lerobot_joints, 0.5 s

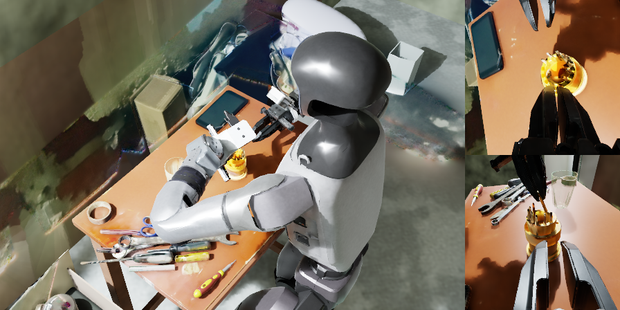R joints -32 -53 67 46 75 -47 72, 246 -142 69, 24 95 -22, 97 -25 -2, 12. L joints -65 42 -69 -16 -16 32 -34, 252 -54 85, 13 -65 -75, -87 29 -41, 3. Camera -278 606 1049, 41 -52 -75, -79 -61 -1
{"right_j1.pos": -32.0, "right_j2.pos": -53.3, "right_j3.pos": 66.8, "right_j4.pos": 45.7, "right_j5.pos": 75.4, "right_j6.pos": -46.6, "right_j7.pos": 72.0, "right_grip.pos": 15, "left_j1.pos": -64.5, "left_j2.pos": 41.5, "left_j3.pos": -69.3, "left_j4.pos": -16.2, "left_j5.pos": -16.4, "left_j6.pos": 32.2, "left_j7.pos": -33.9, "left_grip.pos": 3}

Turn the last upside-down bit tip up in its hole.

{"right_j1.pos": -32.0, "right_j2.pos": -53.3, "right_j3.pos": 66.8, "right_j4.pos": 45.7, "right_j5.pos": 75.4, "right_j6.pos": -46.6, "right_j7.pos": 72.0, "right_grip.pos": 15, "left_j1.pos": -73.1, "left_j2.pos": 31.1, "left_j3.pos": -69.3, "left_j4.pos": -15.1, "left_j5.pos": -22.1, "left_j6.pos": 56.3, "left_j7.pos": -36.2, "left_grip.pos": 0}
